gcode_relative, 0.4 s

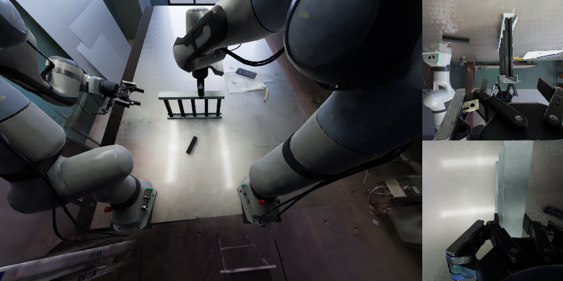R 466 -29 187, -1 0 -100, -100 -1 1, 45. L 450 278 183, 0 -93 -37, 100 0 -1, 88. Camera -108 -42 704, 49 -5 -87, -4 -100 3

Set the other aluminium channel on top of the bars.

T1 G91 G1 X-2.3 Y-0.3 Z-7.0 A0.0 B0.0 C0.0 S4.6
T2 G91 G1 X0.0 Y0.0 Z0.0 A0.0 B0.0 C0.0 S87.9
